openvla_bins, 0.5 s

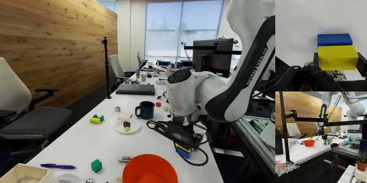R 205 229 581, 24 81 54, -69 -25 68, 60. Camera 460, 1 -94 -33

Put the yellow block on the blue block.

129 128 128 128 128 128 58
